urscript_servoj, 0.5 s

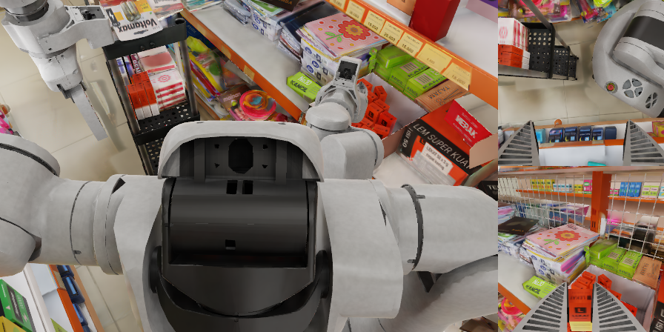R joints -79 10 -20 -153 11 -76 -50, 533 -220 228, 86 -32 -41, -35 -94 0, 33. L joints -113 61 163 -134 -71 72 -45, 358 317 307, 16 1 -99, -86 -50 -14, 119. Camera -203 -15 840, 63 3 -78, 3 -100 -2
servoj([-1.3802, 0.1777, -0.3440, -2.6647, 0.1908, -1.3206, -0.8796]) # right
rq_move(186) # right
servoj([-1.9789, 1.0680, 2.8517, -2.3447, -1.2404, 1.2605, -0.7783]) # left
rq_move(3) # left

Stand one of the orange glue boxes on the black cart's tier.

servoj([-1.4239, 0.1477, -0.4921, -2.6481, 0.1041, -1.2597, -0.8161]) # right
rq_move(193) # right
